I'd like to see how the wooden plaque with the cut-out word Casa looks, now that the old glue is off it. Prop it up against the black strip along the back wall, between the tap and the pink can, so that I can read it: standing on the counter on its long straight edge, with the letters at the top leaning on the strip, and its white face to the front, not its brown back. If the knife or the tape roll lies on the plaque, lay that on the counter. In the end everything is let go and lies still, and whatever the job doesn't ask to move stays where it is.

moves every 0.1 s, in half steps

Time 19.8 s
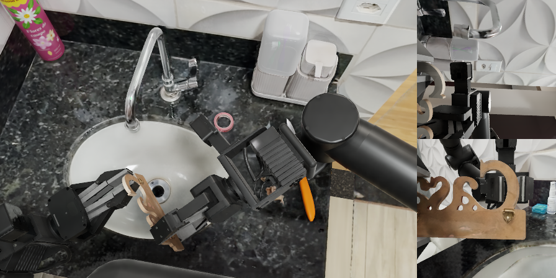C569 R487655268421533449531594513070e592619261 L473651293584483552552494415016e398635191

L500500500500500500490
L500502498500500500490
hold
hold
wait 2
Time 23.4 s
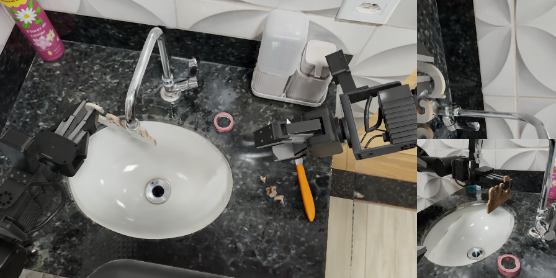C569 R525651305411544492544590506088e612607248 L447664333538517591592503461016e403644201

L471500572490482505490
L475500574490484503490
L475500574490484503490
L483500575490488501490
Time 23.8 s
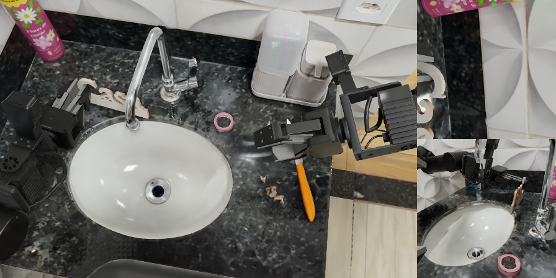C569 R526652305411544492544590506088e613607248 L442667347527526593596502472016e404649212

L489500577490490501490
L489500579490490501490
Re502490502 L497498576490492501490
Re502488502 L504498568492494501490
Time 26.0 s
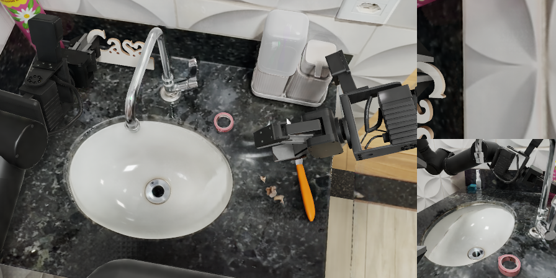C569 R525652305411544492544590506088e613606249 L442671375517542589598500481016e412651245

L503506508
L503506510500498500490
L503506508
L505504510
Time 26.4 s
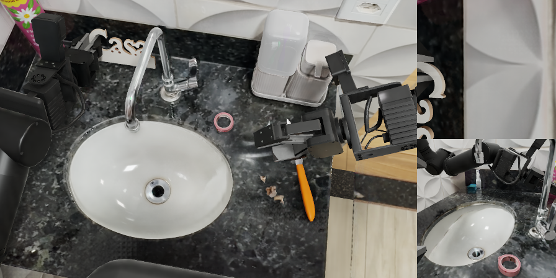C569 R525652305411544492544590506088e613606249 L443672376516542589598500482016e413652246

L503506512
L503504508
L503506508
L503506508
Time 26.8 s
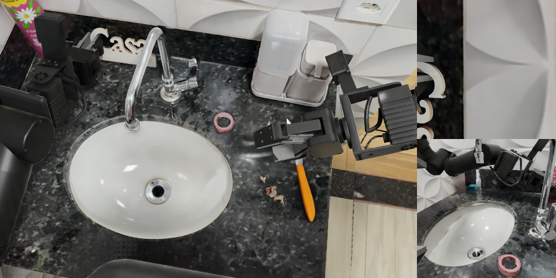C569 R525652305411544492544590506088e613606249 L443674378516542589598500482016e414652247

L503508510
L503506510
L503506508
L500500500
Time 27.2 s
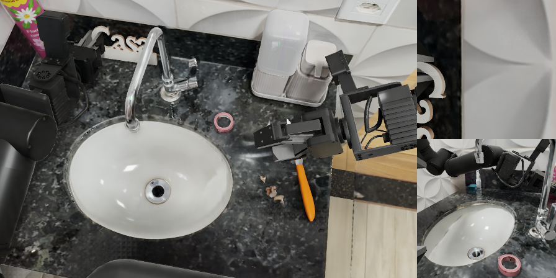C569 R525652305411544492544590506088e613606249 L443674380516541590598500482016e415651248

L500500500
hold
hold
L500500500500500500514
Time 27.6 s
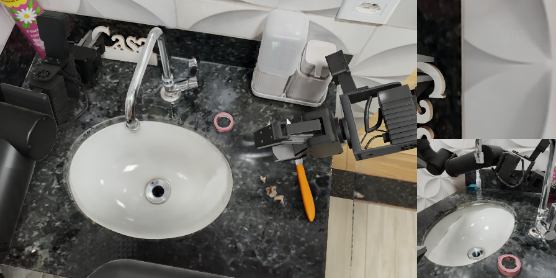C569 R526652305411544492544590506088e613606249 L443674380516542589598500482017e415651248

L500500500500500500511
L500500500500500500509
hold
hold
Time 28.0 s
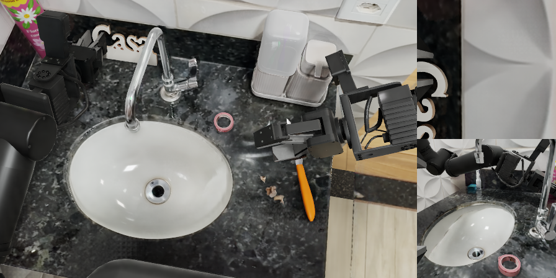C569 R525652305411544492544590506088e613606249 L443674380516542589598500482026e415651248

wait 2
L497496492
L497494484
L494490472
L494490462
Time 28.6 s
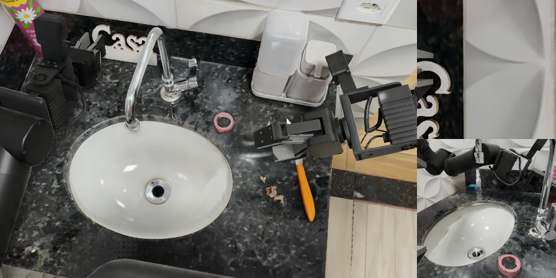C569 R525652305411544492544590506088e613606249 L443672376516542590598500482026e413652245

L497492450
L499496448
L501500452
L500500462
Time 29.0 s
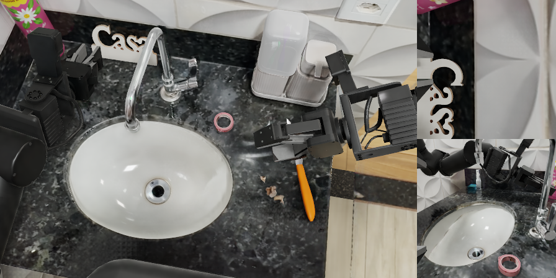C569 R525652305411544492544590506088e613606249 L443671367516541590598500482026e411653238

L500500468
L500500474
L501502480
L501502482
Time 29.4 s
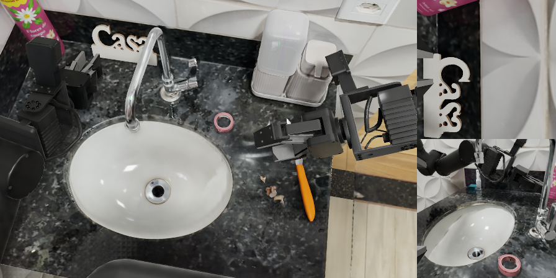C569 R525652305411544492544590506088e613606249 L443670363516542590598501482026e410653234

L499500482
L499500482
L499500484
L501502488
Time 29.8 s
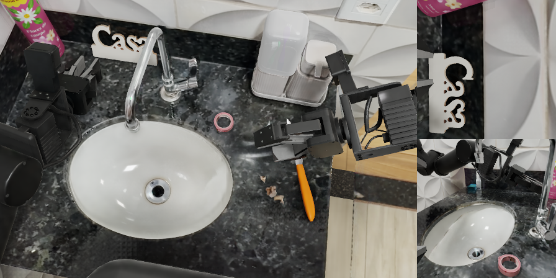C569 R525652305411544492544590506088e613606249 L443670360516542589598500482026e410653231

L500502494
hold
hold
hold
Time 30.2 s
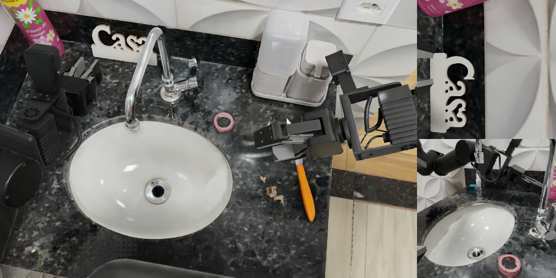C569 R525652305411544492544590506088e613606249 L443670360516542589598500482026e410653231

hold
hold
hold
hold
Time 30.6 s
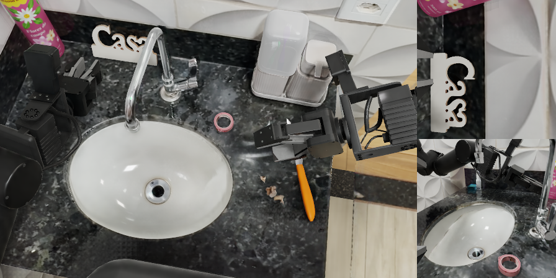C569 R525652305411544492544590506088e613606249 L443670360516542589598500482026e410653230

hold
hold
hold
hold
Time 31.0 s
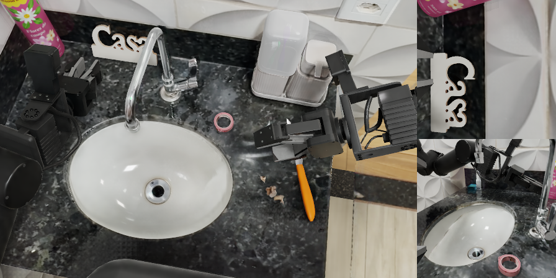C569 R525652305411544492544590506088e613606249 L443670360516542589598500482026e410653230

done
